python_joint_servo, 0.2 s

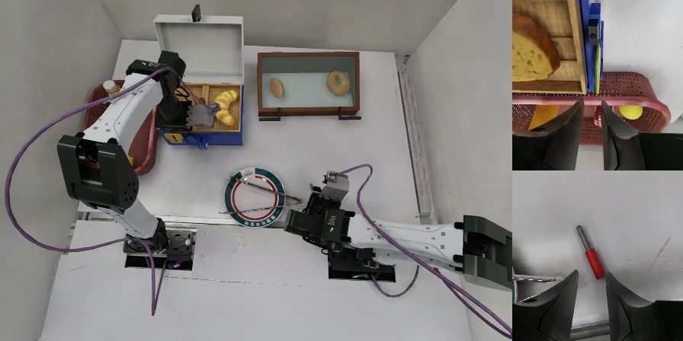R joints 77 69 30 -47 51 86, 143 -171 65, 75 -14 -64, -19 -98 -1, 30. L joints -9 102 85 -71 1 81, 331 291 136, 2 0 -100, -100 -2 -2, 16. Camera -26 25 839, 31 0 -95, 5 -100 2
right.servo_j([1.344, 1.209, 0.519, -0.817, 0.883, 1.508])
right.gripper.move(0.030)
left.servo_j([-0.166, 1.775, 1.487, -1.244, 0.020, 1.411])
left.gripper.move(0.016)

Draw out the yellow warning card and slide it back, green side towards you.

left.servo_j([-0.166, 1.782, 1.495, -1.261, 0.020, 1.413])
